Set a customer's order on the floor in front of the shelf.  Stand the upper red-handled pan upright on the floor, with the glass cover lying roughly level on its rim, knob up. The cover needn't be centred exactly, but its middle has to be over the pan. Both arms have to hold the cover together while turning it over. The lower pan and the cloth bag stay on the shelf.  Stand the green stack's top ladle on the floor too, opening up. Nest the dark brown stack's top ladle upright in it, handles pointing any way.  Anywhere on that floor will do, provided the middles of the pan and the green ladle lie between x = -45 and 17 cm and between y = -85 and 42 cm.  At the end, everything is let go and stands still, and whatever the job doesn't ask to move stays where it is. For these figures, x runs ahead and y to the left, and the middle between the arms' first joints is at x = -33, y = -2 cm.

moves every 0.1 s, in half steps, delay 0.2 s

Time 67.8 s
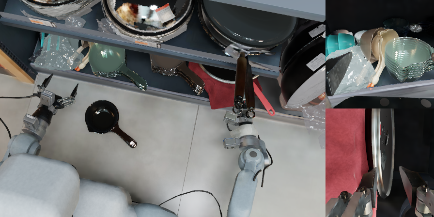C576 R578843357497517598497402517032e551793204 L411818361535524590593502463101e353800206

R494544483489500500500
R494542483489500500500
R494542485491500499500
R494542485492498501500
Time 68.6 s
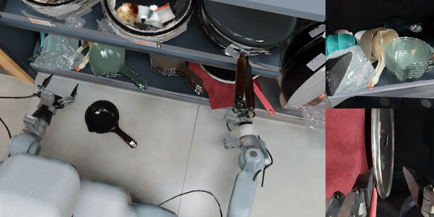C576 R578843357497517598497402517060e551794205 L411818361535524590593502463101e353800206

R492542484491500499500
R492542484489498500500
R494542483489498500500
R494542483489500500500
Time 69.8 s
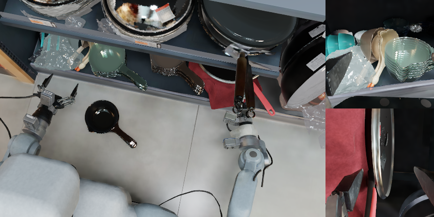C576 R578843357497517598496402517070e551793204 L411818361535524590593502463101e353800206

R492542484490500502500
R492542484491498499500
R492542484491498499500
R494544483489500500500
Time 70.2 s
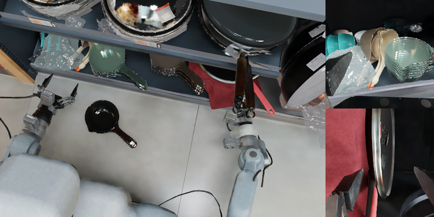C576 R578843357497517598497402517070e551793204 L411818361535524590593502463101e353800206

R494544483489500500500
R494542483490500502500
R494542485490500502500
R494542483491498499500
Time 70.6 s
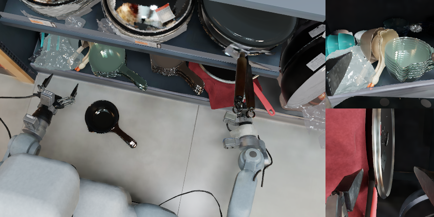C576 R578843357497517598497402517070e551793204 L411818361535524590593502463101e353800206

R492542484491498499500
R494544485489500500500
R494544485489500500500
R492542484491500499500
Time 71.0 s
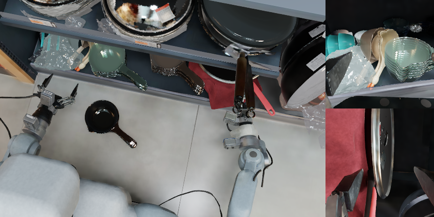C576 R578843357497518598497402518070e551793204 L411818361535524590593502463101e353800206

R492540484492498501500
R492542484490498502500
R494544483489500500500
R494544485489500500500
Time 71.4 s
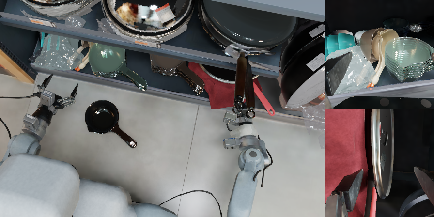C576 R578843357497517598497402517070e551794204 L411818361535524590593502463101e353800206

R492542484489500500500
R494542483489498500500
R494542483491498499500
R496542484491500499500
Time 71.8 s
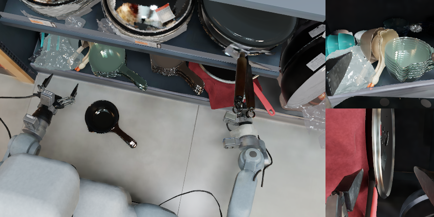C576 R578843357497518598497402518070e551793204 L411818361535524590593502463101e353800206

R494544483490500502500
R492544484490500502500
R492544484491498499500
R492544484491498499500
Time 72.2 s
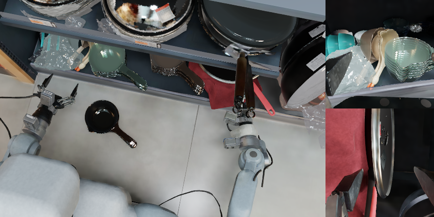C576 R578843357497517598497402517070e551793204 L411818361535524590593502463101e353800206

R494544483489500500500
R492544484490500502500
R492542484490500502500
R494542483489500500500
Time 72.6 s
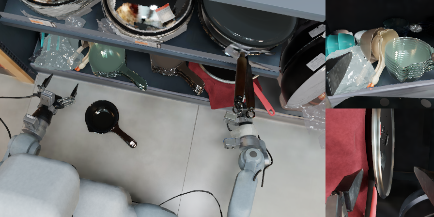C576 R578843357497517598497402517070e551793204 L411818361535524590593502463101e353800206

R494542483489498500500
R494542483491498499500
R496542484491500499500
R494544485489500500500
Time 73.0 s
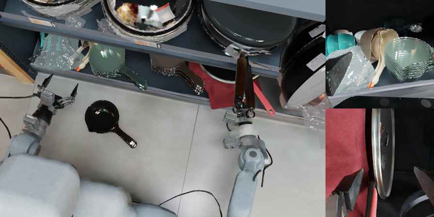C576 R578843357497517598497402517070e551793204 L411818361535524590593502463101e353800206

R494544483489500500500
R492542484492500501500
R494542485492500501500
R494544483489500500500
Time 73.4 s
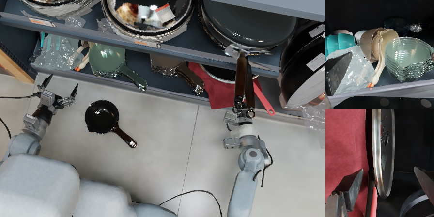C576 R578843357497517598497402517070e551793204 L411818361535524590593502463101e353800206

R494544483489498500500
R494542483491498499500
R496542484491500499500
R494544485489500500500
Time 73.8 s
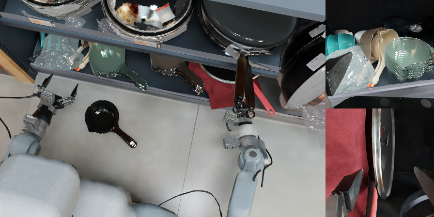C576 R578843357497517598497402517070e551794204 L411818361535524590593502463101e353800206

R492544484489500500500
R492542484490498502500
R492542484490498502500
R496544482489500500500
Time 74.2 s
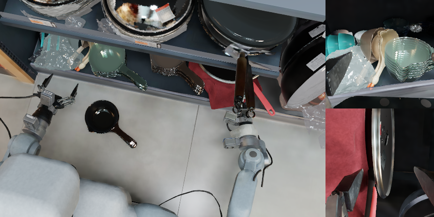C576 R578843357497517598497402517070e551794204 L411818361535524590593502463101e353800206

R496544484491500499500
R494542483491500499500
R494544483489500500500
R492544484489500500500
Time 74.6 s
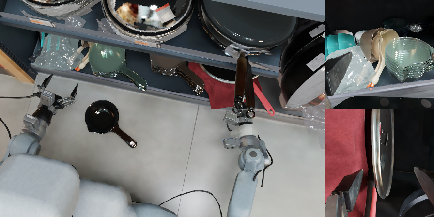C576 R578843357497517598497402517070e551794204 L411818361535524590593502463101e353800206

R494542483489500500500
R494542483489498500500
R494542483492498501500
R494542485492500501500
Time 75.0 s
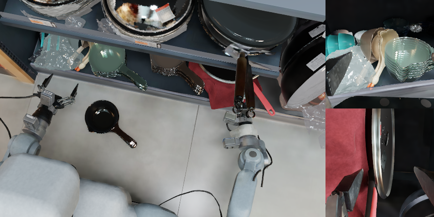C576 R578843357497517598497402517070e551794204 L411818361535524590593502463101e353800206

R494546483489500500500
R494544483489500500500
R494542483489500500500
R494544483489500500500
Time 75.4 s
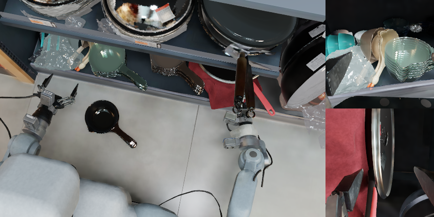C576 R578843357497517598497402517070e551794204 L411818361535524590593502463101e353800206

R494542485491498499500
R494542485491498499500
R494544483489500500500
R494544483489500500500
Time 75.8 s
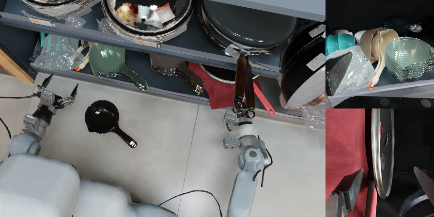C576 R578843357497517598497402517070e551794204 L411818361535524590593502463101e353800206

R494542483489500500500
R492554479487498500463
R489566476483498500463
R488572492483498500472
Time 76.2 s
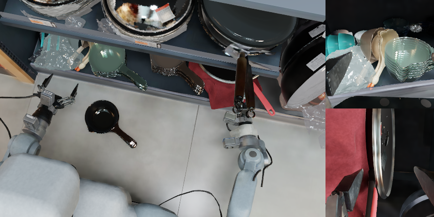C576 R578843357497518598497402518061e551794205 L411818361535524590593502463101e353800206

R488568509485500499490
R489560523487500500500
R491558527489500500500
R492554520489498500500
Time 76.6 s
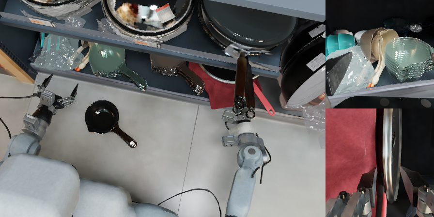C576 R577848361497522598497402522033e550796209 L411818361535524590593502463101e353800206

R492556512489498500500
R495546498491500499466
R492538490491500499466
R494528485492500501478
